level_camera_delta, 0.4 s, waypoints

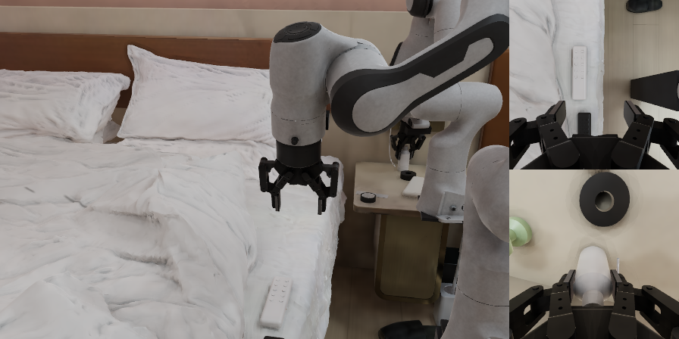R 580 669 1985, -3 98 20, -99 0 -14, 39. L 80 398 896, 5 96 26, 98 0 -20, 68. Camera 734, 0 34 94, 100 0 0

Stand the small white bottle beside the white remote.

R480440460499484500461 L500500501500500500501
